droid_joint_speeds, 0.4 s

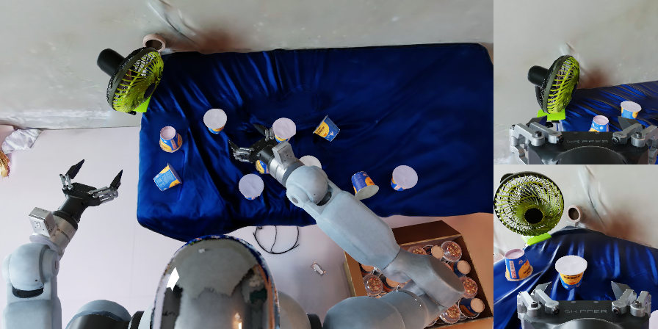R joints -32 48 -16 111 52 -32 14, 561 -16 108, 71 54 -44, 60 -80 0, 87. L joints 96 -62 -71 -134 -40 34 23, 415 328 209, 91 -26 -31, -27 -96 2, 104. Camera -3 -31 1159, 41 0 -91, 1 -100 0

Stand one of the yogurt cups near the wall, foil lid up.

[0.24, 0.11, -0.29, -0.23, 0.05, 0.11, 0.04, 0.17, 0.00, 0.00, 0.00, 0.00, 0.00, 0.00, 0.00, 0.00]
